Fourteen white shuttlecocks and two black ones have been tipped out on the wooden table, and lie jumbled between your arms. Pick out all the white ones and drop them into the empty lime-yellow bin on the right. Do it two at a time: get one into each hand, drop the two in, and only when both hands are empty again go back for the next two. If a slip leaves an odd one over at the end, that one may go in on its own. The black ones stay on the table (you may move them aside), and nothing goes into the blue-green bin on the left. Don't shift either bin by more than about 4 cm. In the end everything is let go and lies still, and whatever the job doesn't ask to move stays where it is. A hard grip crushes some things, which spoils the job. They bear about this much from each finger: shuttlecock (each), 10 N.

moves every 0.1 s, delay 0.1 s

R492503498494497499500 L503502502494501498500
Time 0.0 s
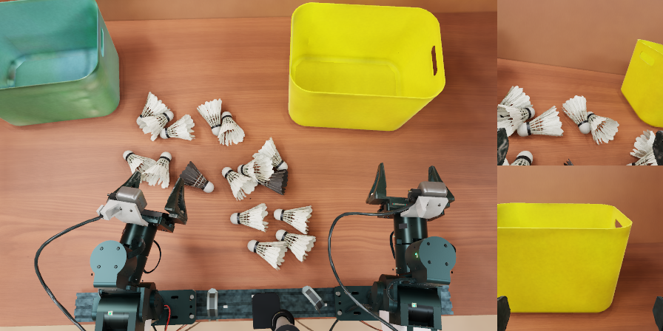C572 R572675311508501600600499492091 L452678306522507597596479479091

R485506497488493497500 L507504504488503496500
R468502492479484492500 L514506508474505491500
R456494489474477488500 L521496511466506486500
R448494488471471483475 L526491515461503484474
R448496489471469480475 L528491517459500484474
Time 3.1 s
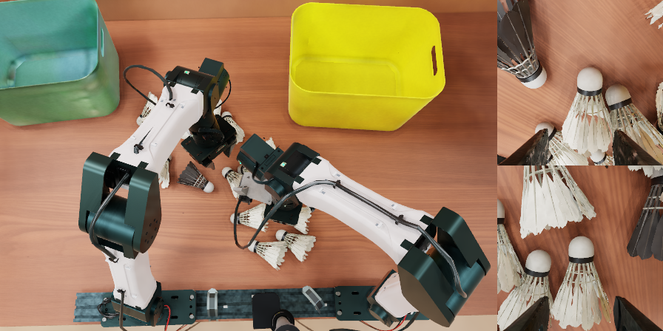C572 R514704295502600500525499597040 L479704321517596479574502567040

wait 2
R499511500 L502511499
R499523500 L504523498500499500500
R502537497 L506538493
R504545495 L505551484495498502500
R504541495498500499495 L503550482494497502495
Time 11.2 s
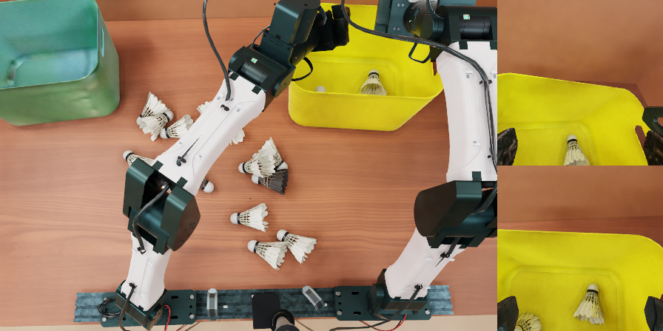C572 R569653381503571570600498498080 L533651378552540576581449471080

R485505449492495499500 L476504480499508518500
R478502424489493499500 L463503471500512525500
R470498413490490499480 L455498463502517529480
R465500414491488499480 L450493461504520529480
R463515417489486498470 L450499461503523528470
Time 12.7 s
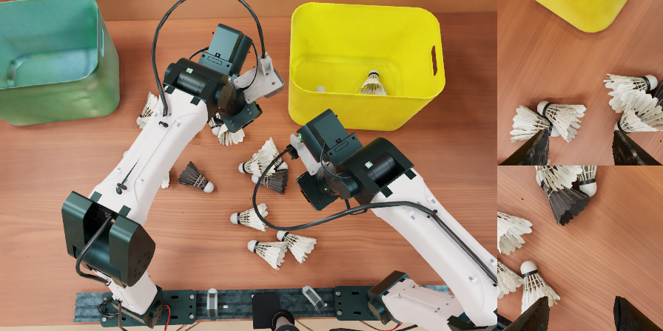C572 R526682300488597519577497564040 L495679341529592527545512411040

R451540444489465488500 L483537455491538509500
R448538445490466487500 L488537455490539506500
R445533447492467488500 L493538456489539505500
R459527468495478494500 L497539469491528502500
R477525486498489498500 L499541481492517500500
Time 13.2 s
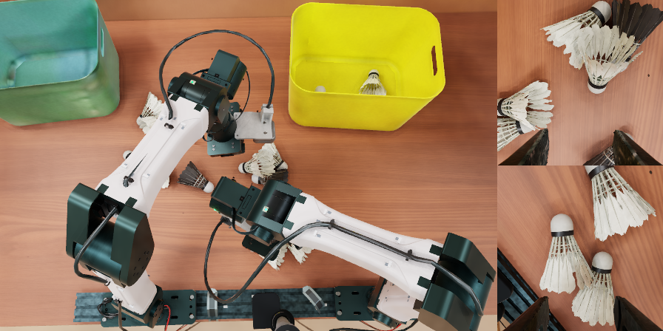C572 R504698277502600502540497592040 L490693327522597505500505400040

R491519498499496500500 L500536487493508499500
R497517498499497500500 L499528487493504499500
R502513496498497499500 L499517486493502498500
R506510495498497498500 L499512486493501498500
R507508494498497498500 L498509485493500498500
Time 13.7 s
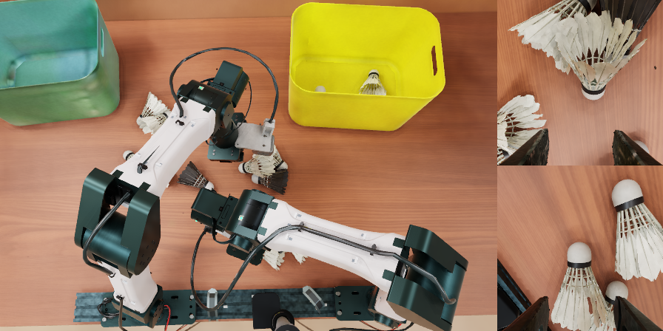C572 R498703277501600502536497593040 L491702327521598501488503401040

R506508494498497498500 L498509486494499498500
R507508494498497498500 L498508486494499498500
R507508494498497498500 L498508486494499498500
R505506495498498499500 L499505489495499498500
R502503497 L500502493497499498500
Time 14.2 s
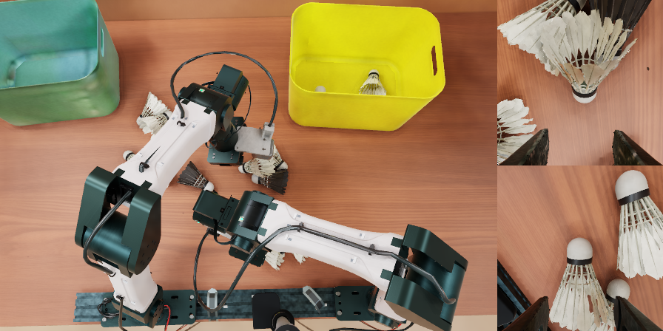C572 R499705276503600502535498594040 L491704325522598497488500401040

R500501498 L500500495
L500499497
L499498499
L499497500
L499497501
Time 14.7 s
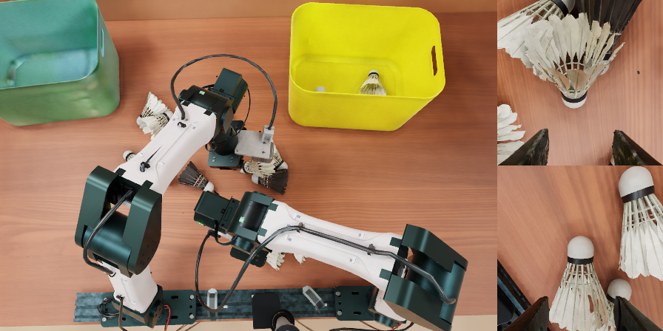C572 R500705276503600501534498594040 L491705323523597495488497401040

L500496501
L499496501
L499497501
L500497501
L500497501
L500498501
hold
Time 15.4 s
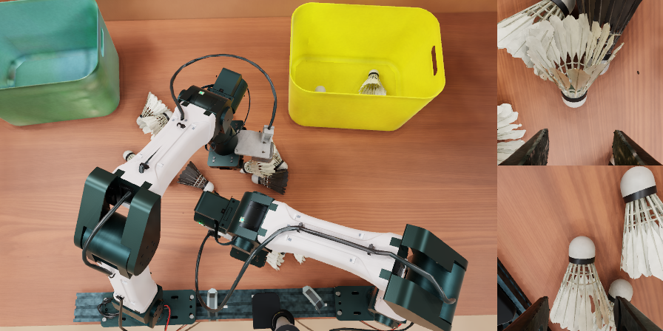C572 R500705276503600501534498594040 L491705323524597495488498401039

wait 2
R499510500 L502511501500501497500
R499521500 L505522502499501494500
R501533500 L506537501498501489500
R502542500 L507547500496502485500
R503542499499500496495 L505550496493503485495
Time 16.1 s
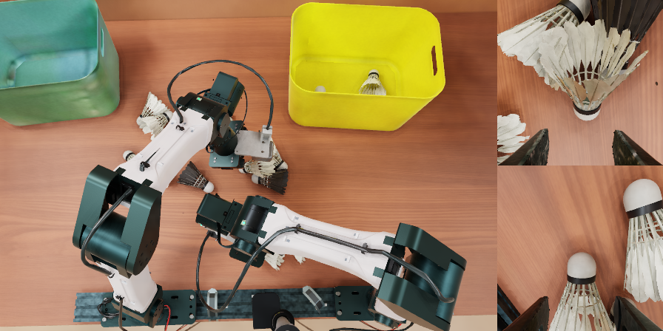C572 R498712277499600502534498594040 L493710326531595500490504401039

R504538498499500496495 L505549492491504486495
R504526499499500497495 L506537491493504490495
R504518499499500497495 L507526491495504493495
R503510499499500497495 L505519493496504497495
R502507500499500498495 L502517493496503499495
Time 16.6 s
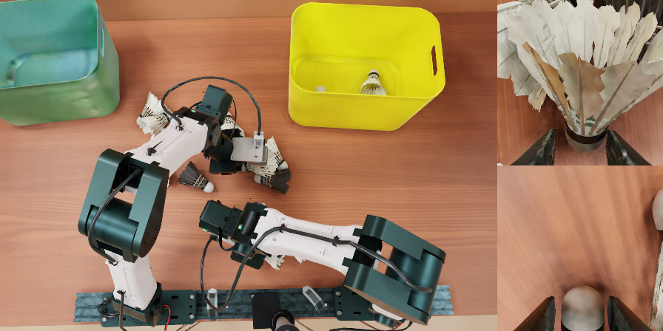C572 R498723276500600502534498594032 L494721326545589497489502401030

R502506500499500498495 L501515494496503499495
R502505500499500498495 L501515494496502500495
R503505500500500498495 L501515494496502500495
R502505499499500498495 L501515495496502500495
R502505500 L500512496497502500500
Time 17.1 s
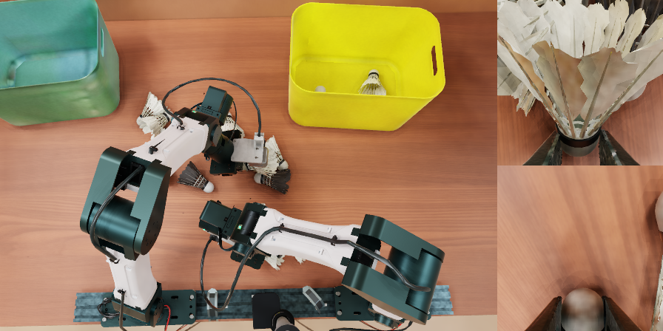C572 R498723276500600501534499594023 L495722325546589495488501401022

R502504500 L500509497
R502499501 L499505497
R501495501 L497502498
R500478500 L495484500
R498461500 L495467501499499502500
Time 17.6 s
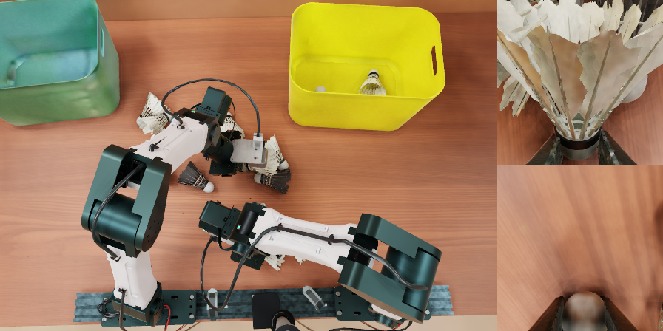C572 R500724275503600499534500594021 L495723325547588493487499401021

R488440500503498504500 L500445510
R477424499505496508500 L506425525508498499500
R475430497505495509500 L510423533512499498500
R477443496505495509500 L510431530512499497500
R486464498504497507500 L507454520510499498500
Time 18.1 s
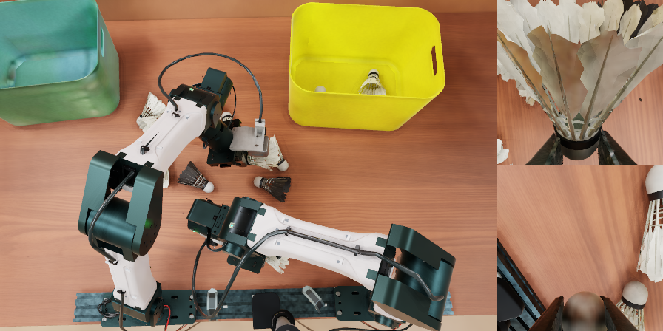C572 R499705272507600498529500596021 L495707325545588487487492401021

R491476501504499506500 L504470513508498499500
R493481503503500506500 L502478508506498500500
R493482503503500506500 L501478508506498500500
R493482503503500506500 L500478509507498500500
R493482503503500506500 L501478509507498499500
R494485503503500505500 L501480507506499499500
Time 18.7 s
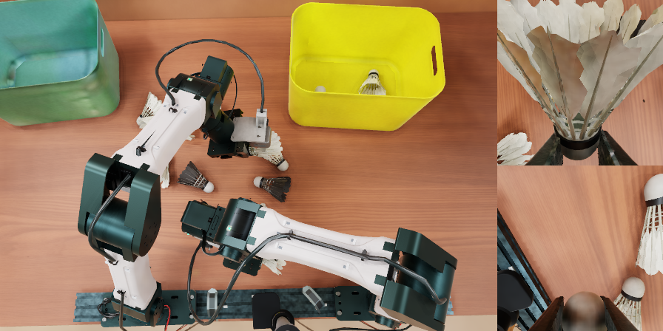C572 R497701271505600499528500596021 L495702328545589489487494401021

R497491502502500503500 L500485505504499499500
R499497501 L500493502
hold
hold
hold
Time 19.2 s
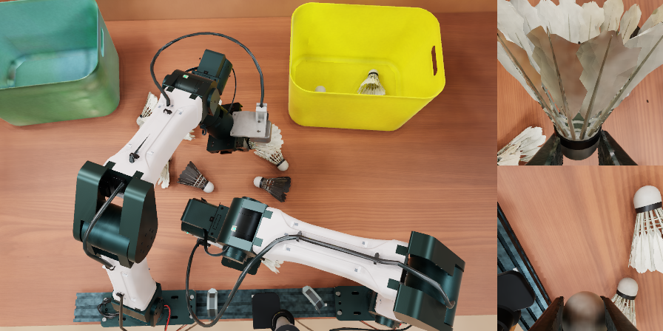C572 R496698272501600501528499596021 L496698329546589494488499401021

R506496508501504501500 L502496502501498500500
R511493516501507503500 L505490505502496500500
R525483534503517507500 L511475512505490499500
R538476550505525509500 L517462518507485498500
R548473556506529509500 L520453521509481496500
R549474555506529508500 L520452522509479496500
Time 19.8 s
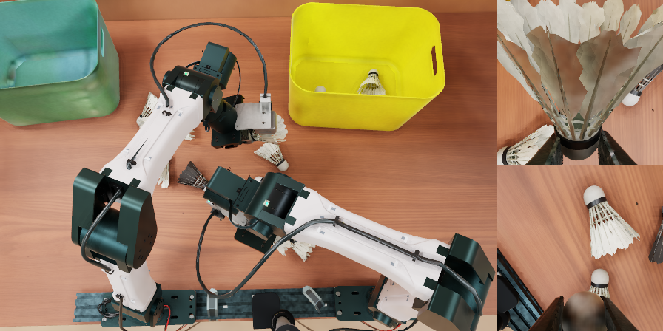C572 R502689285491599507545498589021 L498690333546589503498504400021

R549476553505529506500 L518455521507478495500
R546475554506529506500 L519457522506477494500
R543469557508528508500 L519459524505477493500
R542464559510527509500 L521459526505477491500
R543463559511526508500 L523463529505477490500
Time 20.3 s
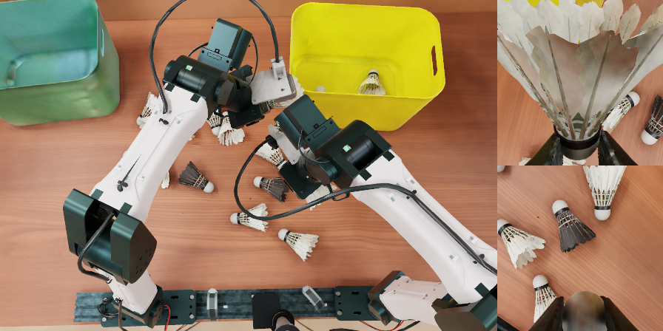C572 R521676309486596523578497563021 L506671342549583526525516404021

R543465559511525507500 L525470531505477489500
R544469561511523506500 L528482535503478489500
R545475564510523505500 L531494538501478489500
R546481567510521504500 L533508541499478488500
R546483568510520504500 L533517542499478487500
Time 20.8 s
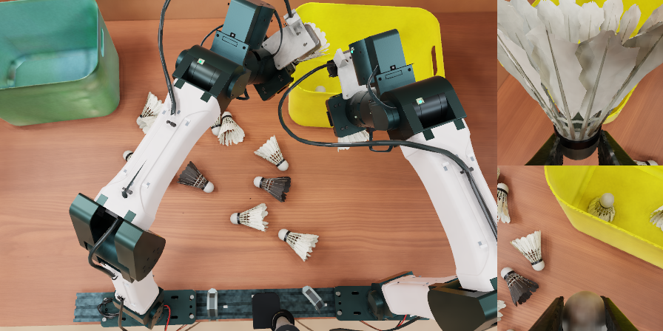C572 R540659335487588546594497533021 L517654355553568550552521417021

R548487569511519503500 L532521542499479486500
R550491570511518503500 L532524541498479486500
R551498570510516503500 L531527540498480485500
R552503570510515502500 L531530540499481484500
R540508554507511502500 L523530531498484487500
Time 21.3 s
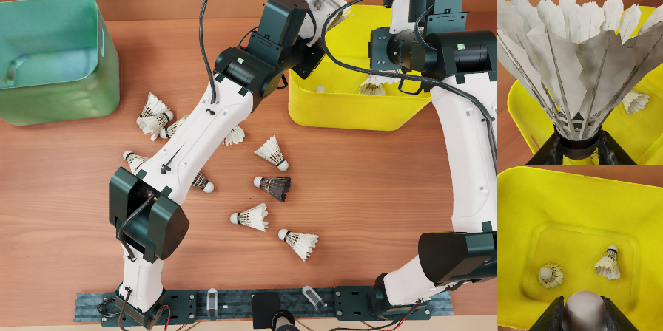C572 R559650364497576565600497508021 L530655371554552566573511432021

R528511537504508502500 L516529523496488491500
R515510520502505501540 L509523514497492496540
R510507514501503501540 L507518511498495498540
R508509509499502501539 L506516508499497500538
R507510508499502501520 L506517507499498501520
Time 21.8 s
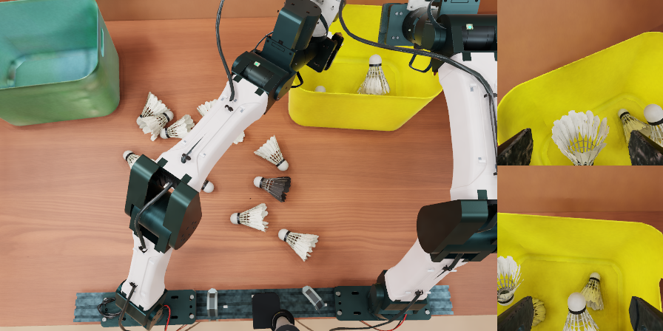C572 R567650375502571570600497500065 L534658377552546572581501441065

R507512507498502501510 L506519506498498502509
R506513507498502501500 L507520506
R506513507498502501500 L505518504
R505511506 L502512502
R503507504 L500503501
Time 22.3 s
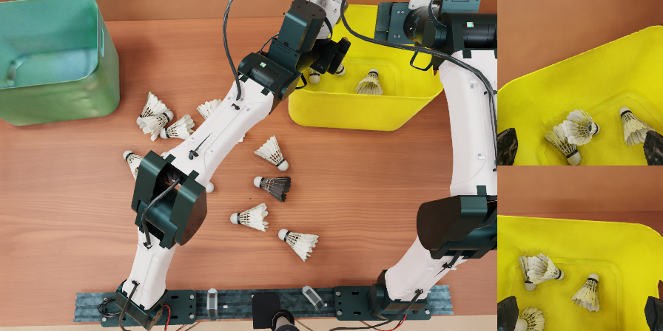C572 R568651376502572569600498499080 L536663378550548572582501442079

R501502502
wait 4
R493500490498498501500 L489495498500500503500
R487501479495496501500 L478491495499500506500
R472505451489492500500 L452487489496499514500
R458507427485489500500 L430476484495499520500
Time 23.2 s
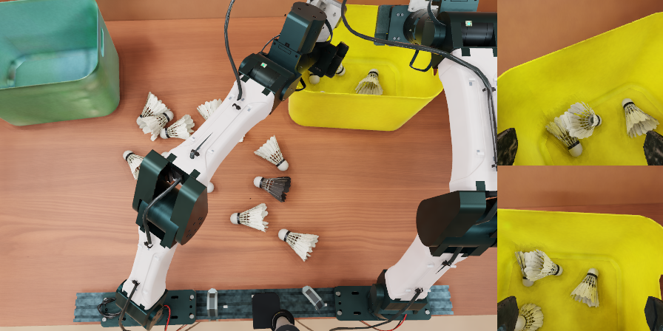C572 R568655374502576565600498499080 L534667377547555569582503442079

R447509413485484500480 L412466485496499523480
R446512412486483499480 L407460487498499523480
R451527414484482498470 L411471487497501522471
R453539417483481497479 L414485485495502523480
R456547419482479495490 L418504485492503522490
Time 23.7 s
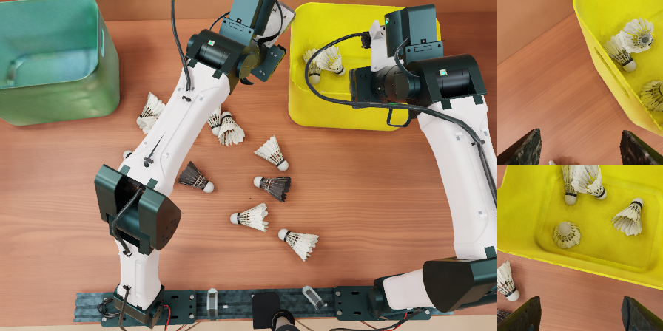C572 R549661341493588546598498520046 L500666369524579557580517443045

R458549419482477495500 L421516485489504521500
R460550420483475493500 L426530483486505520500
R462551420483473492500 L429544479482506520500
R463551420484471490500 L431553478480507518500
R466550421484469489500 L432557478477508516500
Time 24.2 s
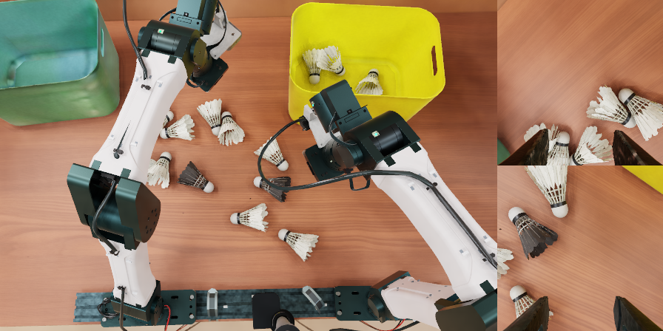C572 R530682311490597521586498551041 L471677363503592540574525437040

R467546421486467488500 L428558477474507513500
R468544423487465487500 L426559476472506512500
R480541448491476490500 L449556484479505508500
R494538474494488493500 L474549493487505504500
R504528489496497496500 L492538496493505502500
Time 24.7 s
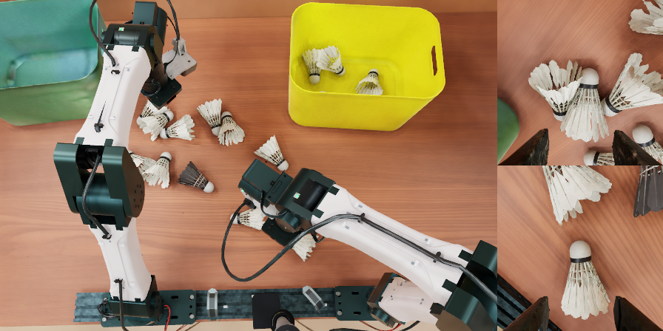C572 R514698284498600503557498582041 L444696358490599514570517430040

R507522492497498496500 L499532493493504500500
R508515491497498496500 L499523490493503500500
R509511491497498496500 L499518489494502500500
R509509491497498497500 L499514489494502500500
R508508491497498497500 L499513489494502500500
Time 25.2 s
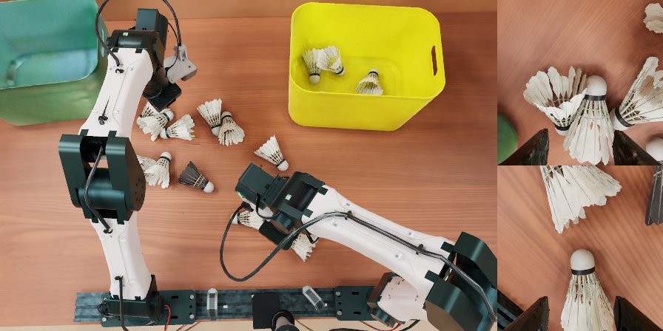C572 R514703284499600502557498582041 L444702360490599513568516428040

R508508491497498497500 L499512489495502500500
R508508491498498497500 L499512489495502500500
R507506493498498497500 L499511491495501500500
R504503496 L499505495
R501500497 L500503497
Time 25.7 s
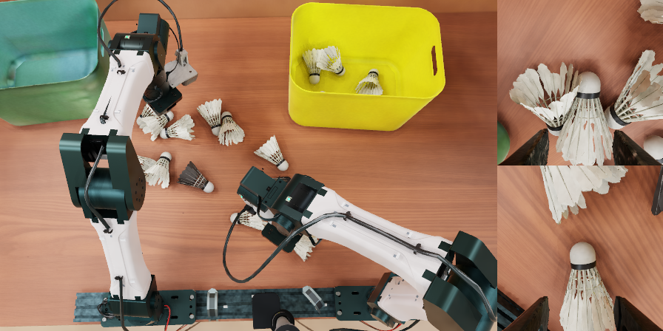C572 R516705283502600501557498582041 L443704358490599509567514427040

R501500498 L500502497
R501500498 L499502498
L499501498
hold
hold
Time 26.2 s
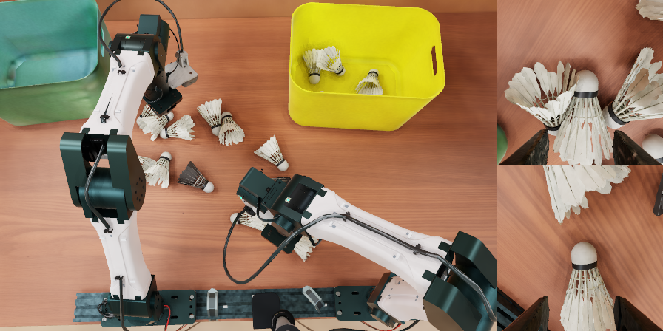C572 R516705283502600501556498583041 L443705357489599508566513426040

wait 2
R501511500500499500500 L499511501500500500495
R502523500500498500500 L499523502500499500495
R502535500500496500500 L498535503
R503542501500495500500 L498542502499498500500
R504538500500494499495 L498539501
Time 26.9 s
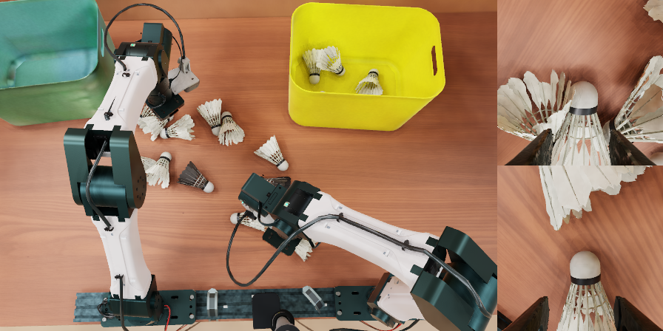C572 R516713282501600501553498585041 L444713357489599508566513426035

R505533500499495499495 L497534501500497499500
R502521502500497500495 L497521502501497499495
R501514502500498500495 L497512503501497499495
R500506502500499500495 L497504504501497499495
R499503503501500501495 L498503504501498500495
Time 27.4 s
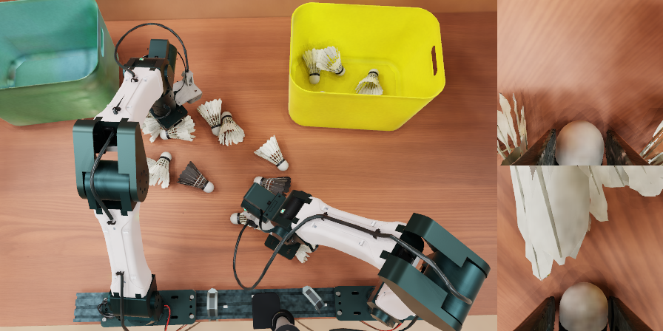C572 R517724281503600500548499588032 L443724357489599506567511426030

R499501503501501501495 L497503504502498500495
R499501503501501501495 L497502505502498500495
R499501503501501501495 L498502504501498500495
R499501503500501501495 L497502504501497500495
R499501502500501501495 L497502504
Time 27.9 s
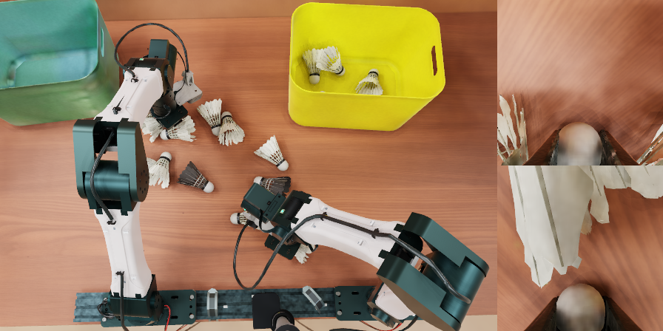C572 R517725281503600500548499588024 L444724357490599506567511426022

R499501502 L498502504
R500498502 L498499504
R500494502 L498496503
R500478504500501500509 L500479503501499500500
R500461505501502501500 L501462503
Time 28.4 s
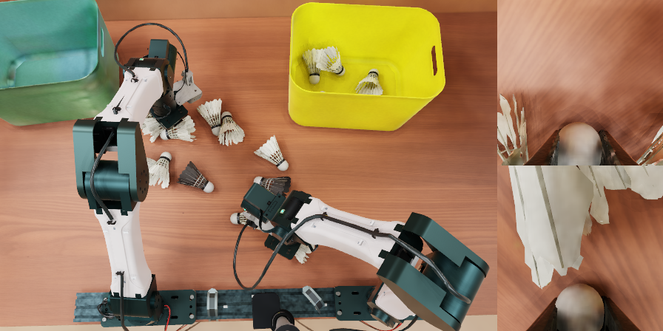C572 R518725281504600499548499588023 L444724356490599506568511427021

R495441516503505504500 L508441507503502500500
R490428526506507508500 L515425514507503499500
R492437528506508508500 L519427516509504499500
R494449525506508507500 L522434516510505499500
R496468517504505505500 L519452511509504499500
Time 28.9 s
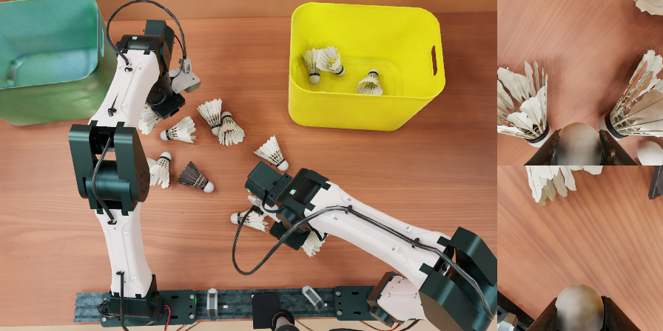C572 R520705284506600498553499585023 L445709356490599500567507426021

R495480512504503504500 L513465509508503499500
R495486509503501504500 L507475505506502499500
R495487508503501504500 L506475506506501499500
R495487507503501504500 L506476506506501499500
R494487507503501504500 L505476506507501499500
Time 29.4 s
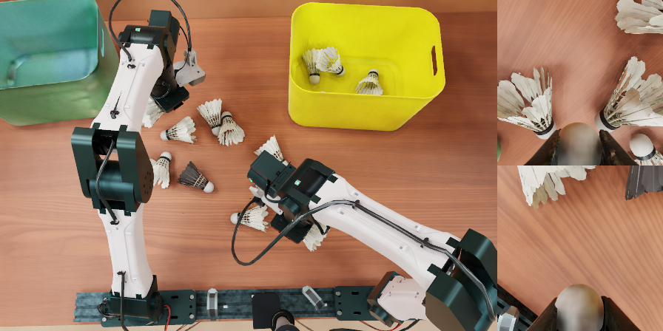C572 R520702286505600498556499583023 L447704357490599502565509425021

R495489506503501503500 L505480504506501500500
R497493503502501502500 L504482502505501500500
R499496501 L503485502504501500500
L501491502
L499497501
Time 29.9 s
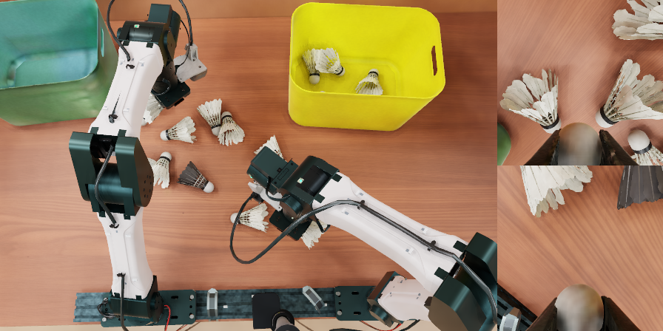C572 R519699288502600500556499583023 L449699358490599507564512424021

hold
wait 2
R505493507502504502500 L506494501503500499500
R509485513503507503500 L513486502506501498500
R519468528506515506500 L529468505514503496500
R525456540509521509500 L543455507519504494500
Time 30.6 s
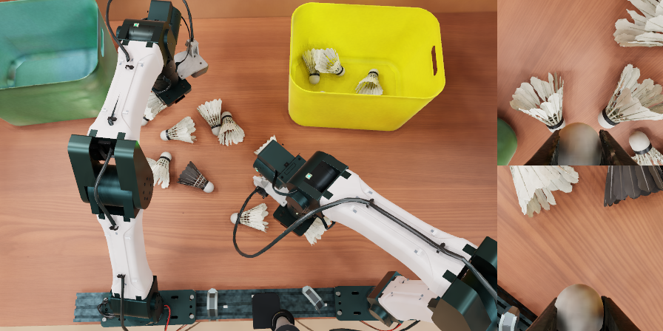C572 R521695291500600502561498579023 L451695360491599513564516425021

R531451549512525510500 L553452505521504492500
R533452552513525509500 L556457504520504491500
R535457553513525507500 L556466503517504489500
R537460554513524507500 L557471504515505488500
R539464556512523506500 L560475505515506487500
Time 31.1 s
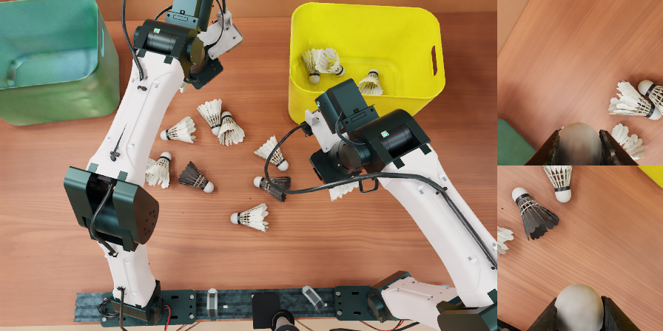C572 R535674313490597523585496552023 L474670366503587549560537429021

R539468558512522505500 L562476506515506485500
R539475562511520504500 L565479505514507484500
R540478564512519503500 L566482505513507484500
R543482567512518503500 L568488505512508483500
R544485568512517502500 L569493506511509483500
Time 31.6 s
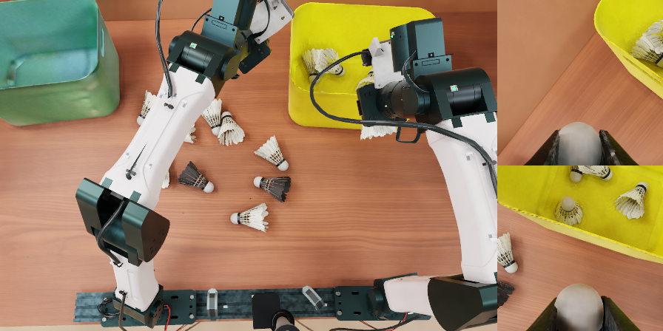C572 R554657338494588546597495523023 L501652373526564572562546437021

R545491569512515502500 L571503507509509483500
R545495569513514502500 L573514510507509483500
R546501569512513501500 L577531513505510484500
R546505570512512501500 L579542516503510485500
R534510554508509501500 L561544513500508489500
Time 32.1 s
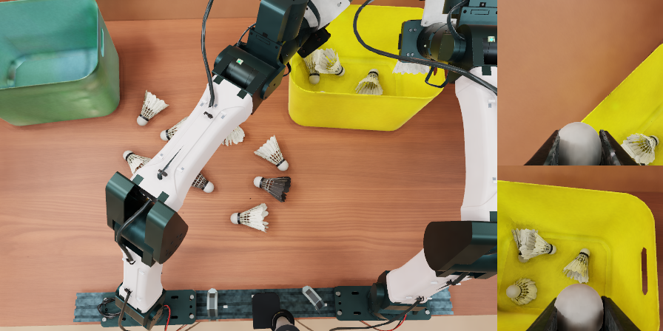C572 R574649368504575566600494500023 L531639377550531581568545442021

R523514537505506501500 L543538510499506492500
R510512521502503501540 L524524507498504495540
R505508514501501501540 L514518506498502497540
R503509510499501501538 L511519505497502499538
R502511509498501501519 L510522505497502501519
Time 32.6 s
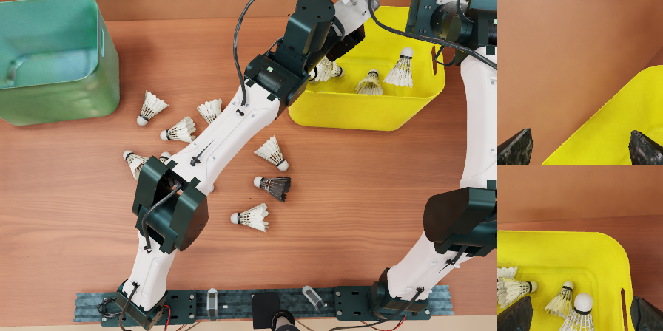C572 R581649378509569572600495493067 L543643379556523579569540439065

R501514508498501501509 L510524505497502501509
R501515506 L510526505497502501500
R501516506497501501500 L510527505496502502500
R501514505 L509525504496502502500
R501510504 L505514502
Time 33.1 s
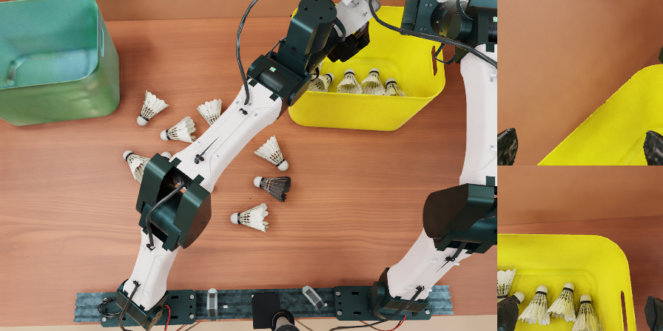C572 R582651380509570571600495493080 L544647380557524578568539438079

R500504502 L502503500
L500496499
L499496499
L499496500
L499497500
L499497500
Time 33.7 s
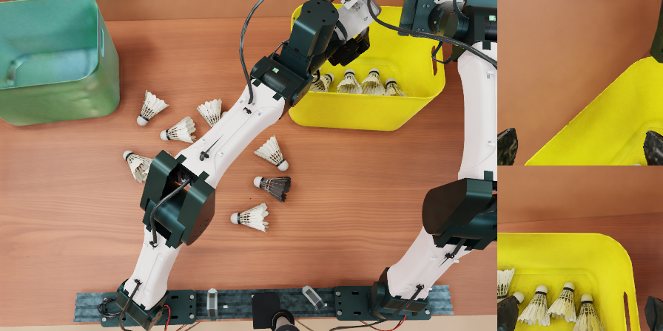C572 R582652381508571570600495493080 L546650380558526577567539437079

hold
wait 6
R491500492498497499500 L490500497495498498500
R483501484496494498500 L480501493490496496500
R465500466492488497500 L457505487478491490500
R448493451490483495500 L439506479468486485500
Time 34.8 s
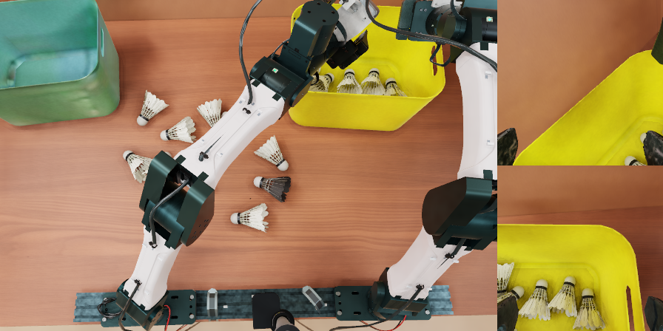C572 R580656378507574567600495494080 L544653378557532576568533435079

R438486443491478494480 L425506480463480481480
R438486442493476493480 L422508482461475478480
R441495443492475493470 L427517481461472478471
R442504444490474493479 L432526480460471478480
R444510445490472492490 L435531480461468479490
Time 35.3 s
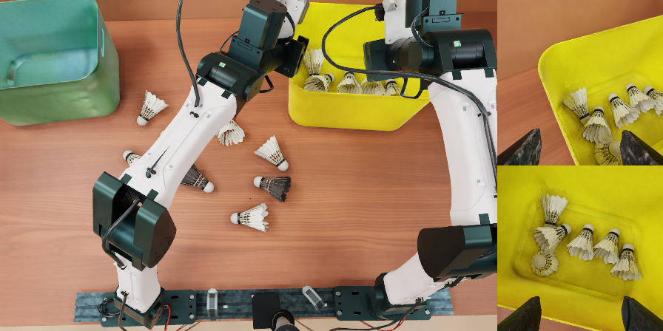C572 R555657356495585553597491523046 L515659370545559567587488452045

R445513445490471492500 L436531480462466479500
R446514445491470492500 L438531480464463480500
R447516445491470492500 L439530479465461481500
R449519446492469492500 L440530479467459482500
R451522447492468492500 L440531479468458483500
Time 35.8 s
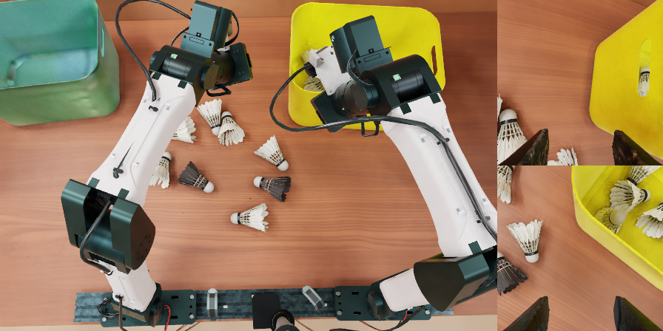C572 R531665333487593534580489559041 L489673361532581549590458510040

R453525447492468491500 L441531479469456485500
R454527448492467491500 L442531478469455486500
R455531449492467490500 L444533479469454487500
R457536451491468489500 L444537479469453488500
R457543452490468488500 L445541481469452489500
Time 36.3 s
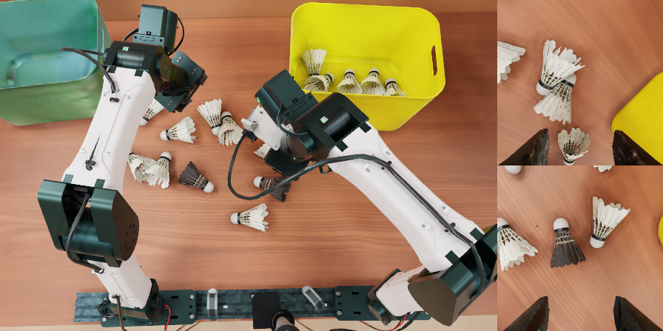C572 R510676312486597518547491588041 L465682352525592530558461572040

R458547453491468487500 L446544481468451490500
R459548455492469488500 L447542481468451491500
R459549456492469488500 L447538483470450492500
R473544472494479491500 L465536494481465495500
R485539488497488495500 L482537502489479497500
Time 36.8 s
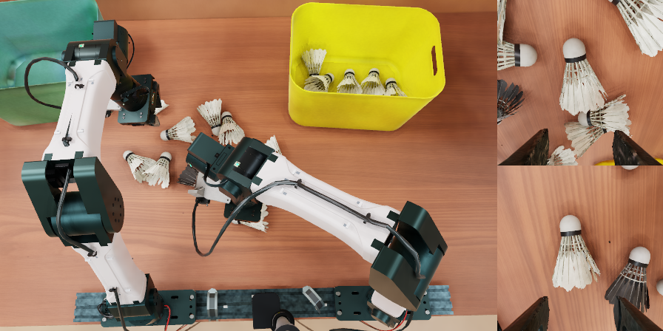C572 R492696293499600502508498600041 L443695344524597507500493600040

R494526498498494498500 L495533502493491498500
R500520498498496498500 L500532499494496499500
R501513498498497498500 L500526495494498499500
R502508497498497498500 L500521491494498499500
R502505497498497498500 L500519490494499499500
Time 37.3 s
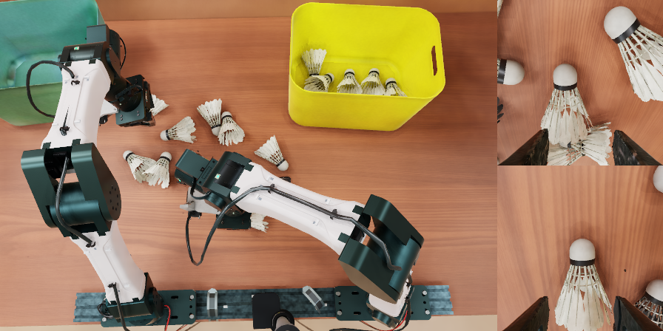C572 R489705292501600501502499600041 L440701347524597507487496599040

R501505497498497498500 L500518490494499499500
R501504497499497498500 L500517491494500499500
R501504497499497499500 L500517491494500500500
R501502498 L499515492495500500500
R502502498 L499509494
